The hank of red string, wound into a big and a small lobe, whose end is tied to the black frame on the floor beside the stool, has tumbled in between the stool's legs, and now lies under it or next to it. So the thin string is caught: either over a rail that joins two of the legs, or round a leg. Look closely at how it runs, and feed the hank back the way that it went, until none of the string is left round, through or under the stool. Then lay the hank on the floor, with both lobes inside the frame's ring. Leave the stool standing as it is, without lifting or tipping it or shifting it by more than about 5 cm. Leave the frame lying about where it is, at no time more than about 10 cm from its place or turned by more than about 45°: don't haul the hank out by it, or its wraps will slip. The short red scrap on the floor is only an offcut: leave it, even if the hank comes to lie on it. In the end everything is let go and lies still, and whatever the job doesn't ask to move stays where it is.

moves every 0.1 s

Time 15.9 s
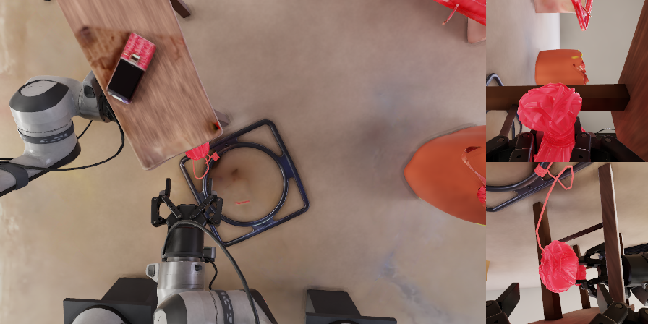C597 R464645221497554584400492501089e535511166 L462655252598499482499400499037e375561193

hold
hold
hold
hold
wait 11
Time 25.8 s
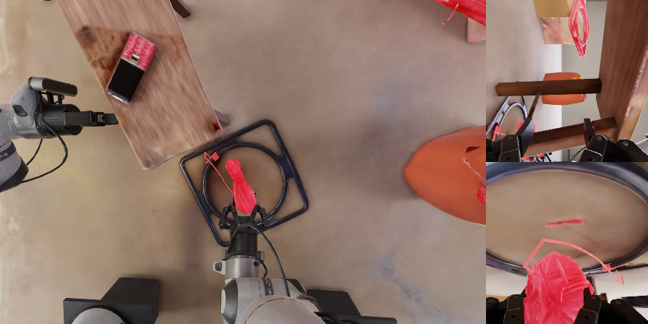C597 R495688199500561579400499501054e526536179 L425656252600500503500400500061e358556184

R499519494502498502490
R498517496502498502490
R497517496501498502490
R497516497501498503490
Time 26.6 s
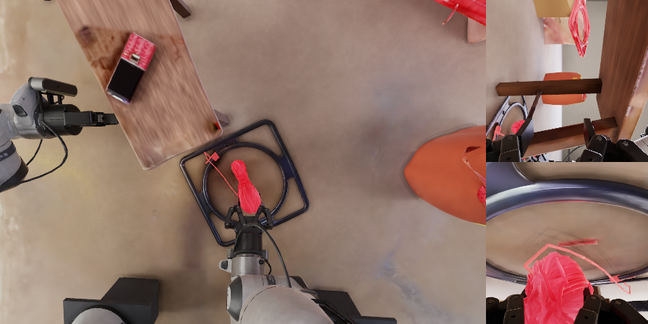C597 R498694197500561579400499501054e525541180 L425656252600500503500400500061e358556184

R493509498502498502490
R492508498502498502490
R493507498502498502490
R493507498501498502490
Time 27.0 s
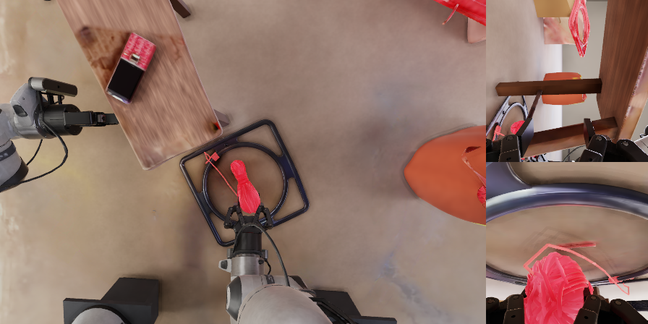C597 R497694197499560580400499500054e524542180 L425656252600500503500400500061e358556184

R495507498501498502490
R497505499
R498503500
hold
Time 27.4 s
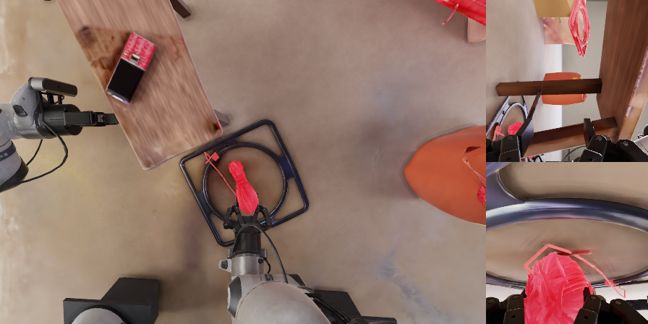C597 R496696197497560580400497499053e523544180 L425656252600500503500400500061e358556184

hold
hold
R500498500500500500535
R500498499500500500535
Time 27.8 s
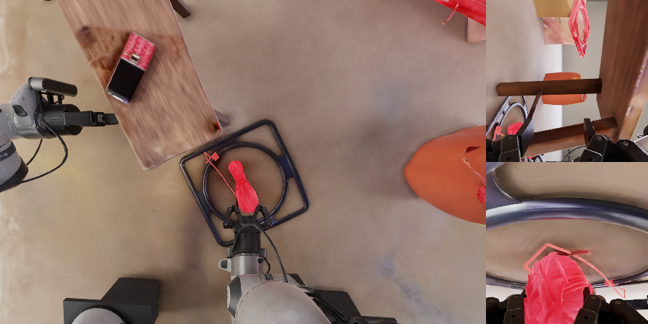C597 R496696197497560580400497499057e523544180 L425656252600500503500400500060e358556184

R500498499500500500535
R500498499500500500528
R501484488500500500518
R501471477500500500509
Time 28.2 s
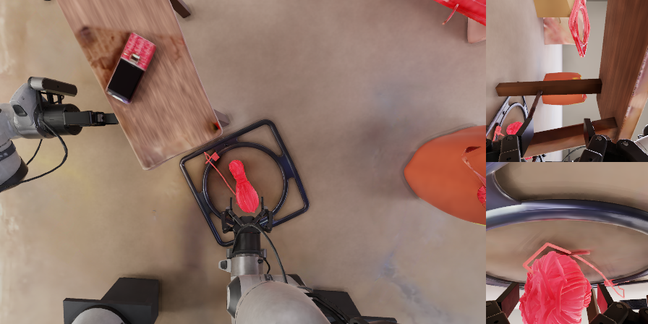C597 R496696196497560580400497499089e523543180 L425656252600500503500400500060e358556184

R502455471
R504443470
R506433478
R508428485
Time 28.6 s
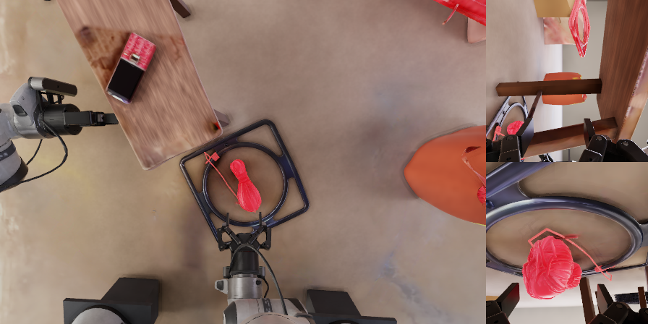C597 R494684188496560580400496498089e523534175 L425656252600500503500400500060e358556184

R510426490
R512427492
R513446495
R514464498
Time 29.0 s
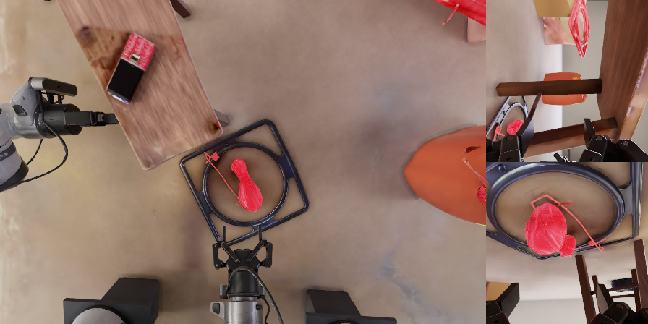C597 R493666185495558581400494498089e526517167 L425656252600500503500400500060e358556184

R514481500498501497500
R512492499498501497500
R510496498497501497500
R509497498497501498500
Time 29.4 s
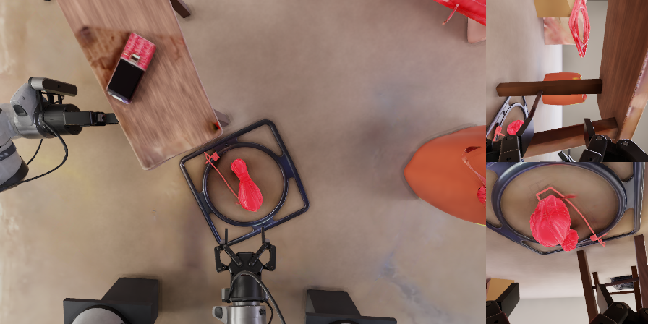C597 R495664185496559581400495498089e528513164 L425656252600500503500400500060e358556184

R507497499498501498500
R504496501
R501497501
hold
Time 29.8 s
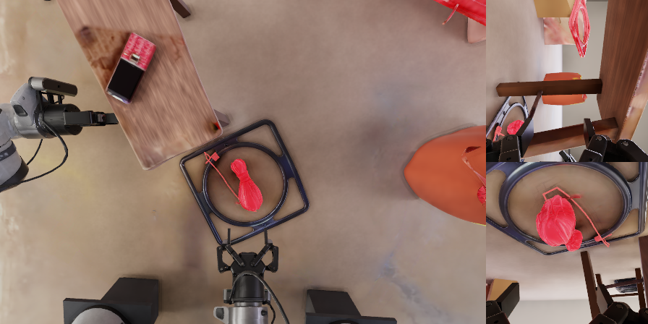C597 R497663185497560580400497499089e529511163 L425656252600500503500400500060e358556184

hold
hold
hold
hold
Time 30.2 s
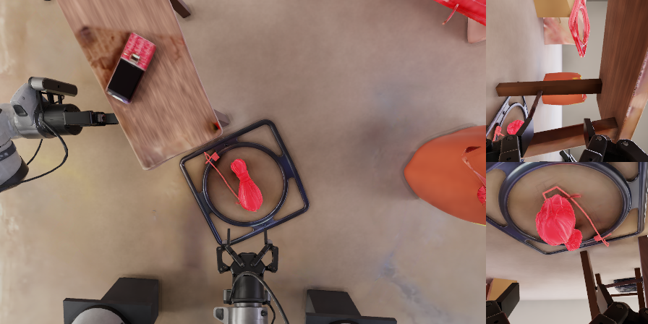C597 R497663185497560580400497499089e530511163 L425656252600500503500400500060e358556184

hold
hold
hold
hold
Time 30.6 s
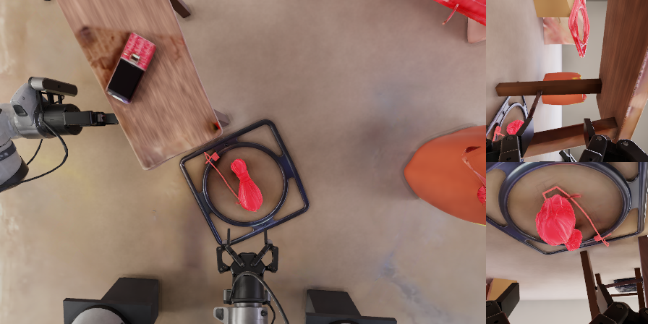C597 R497663185497560580400497499089e530511163 L425656252600500503500400500060e358556184

hold
hold
hold
hold
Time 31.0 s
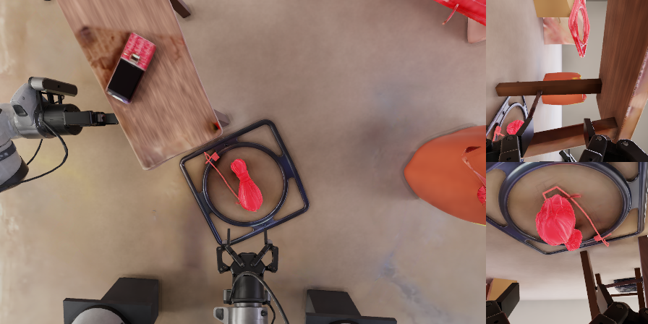C597 R497663185497560580400497499089e530511163 L425656252600500503500400500060e358556184

done
